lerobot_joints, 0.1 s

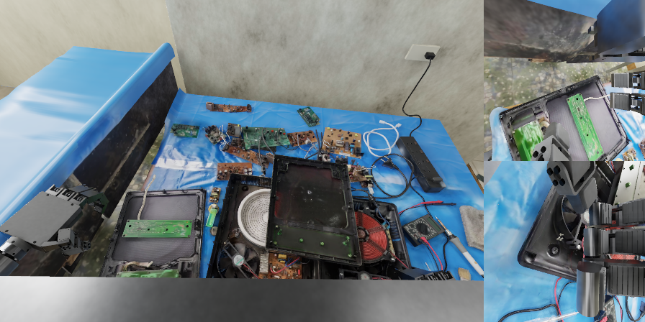R joints -150 98 -64 103 144 -64 43, 154 -398 109, 15 33 -93, -96 29 -5, 0, tips -62 -84 119, -58 -90 114, -31 -92 92, -6 -90 64. L joints -131 -24 33 113 -102 75 -124, 295 414 213, -5 0 -100, 98 18 -5, 78, tips -58 69 138, -74 156 130, -52 182 130, -11 105 32. Torso joints 46. Base. Camera 59 0 790, 62 1 -78, 1 -100 -1
{"right_j1.pos": -150.4, "right_j2.pos": 97.9, "right_j3.pos": -64.5, "right_j4.pos": 103.5, "right_j5.pos": 144.0, "right_j6.pos": -63.9, "right_j7.pos": 43.0, "right_grip.pos": 0, "right_thumb_x.pos": -62.2, "right_thumb_y.pos": -84.4, "right_thumb_z.pos": 119.3, "right_index_x.pos": -58.5, "right_index_y.pos": -90.1, "right_index_z.pos": 113.6, "right_middle_x.pos": -31.4, "right_middle_y.pos": -91.8, "right_middle_z.pos": 92.0, "right_ring_x.pos": -5.6, "right_ring_y.pos": -90.0, "right_ring_z.pos": 63.9, "left_j1.pos": -131.4, "left_j2.pos": -23.7, "left_j3.pos": 33.3, "left_j4.pos": 112.7, "left_j5.pos": -101.8, "left_j6.pos": 74.6, "left_j7.pos": -124.0, "left_grip.pos": 60, "left_thumb_x.pos": -58.5, "left_thumb_y.pos": 69.1, "left_thumb_z.pos": 138.0, "left_index_x.pos": -74.3, "left_index_y.pos": 156.2, "left_index_z.pos": 129.6, "left_middle_x.pos": -52.3, "left_middle_y.pos": 182.1, "left_middle_z.pos": 129.8, "left_ring_x.pos": -11.1, "left_ring_y.pos": 104.7, "left_ring_z.pos": 32.1, "t1.pos": 46.5, "forward.pos": 0.0, "left.pos": 0.0, "turn_left.pos": 0.0}

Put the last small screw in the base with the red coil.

{"right_j1.pos": -150.4, "right_j2.pos": 97.4, "right_j3.pos": -63.9, "right_j4.pos": 101.9, "right_j5.pos": 144.5, "right_j6.pos": -65.1, "right_j7.pos": 42.9, "right_grip.pos": 0, "right_thumb_x.pos": -62.1, "right_thumb_y.pos": -84.4, "right_thumb_z.pos": 119.1, "right_index_x.pos": -58.4, "right_index_y.pos": -90.0, "right_index_z.pos": 113.4, "right_middle_x.pos": -31.4, "right_middle_y.pos": -91.8, "right_middle_z.pos": 92.0, "right_ring_x.pos": -5.6, "right_ring_y.pos": -90.0, "right_ring_z.pos": 63.8, "left_j1.pos": -131.4, "left_j2.pos": -23.7, "left_j3.pos": 33.3, "left_j4.pos": 112.7, "left_j5.pos": -101.8, "left_j6.pos": 74.6, "left_j7.pos": -124.0, "left_grip.pos": 61, "left_thumb_x.pos": -58.1, "left_thumb_y.pos": 69.4, "left_thumb_z.pos": 137.7, "left_index_x.pos": -74.3, "left_index_y.pos": 156.2, "left_index_z.pos": 129.6, "left_middle_x.pos": -52.3, "left_middle_y.pos": 182.1, "left_middle_z.pos": 129.8, "left_ring_x.pos": -11.0, "left_ring_y.pos": 104.7, "left_ring_z.pos": 32.3, "t1.pos": 46.5, "forward.pos": 0.0, "left.pos": 0.0, "turn_left.pos": 0.0}
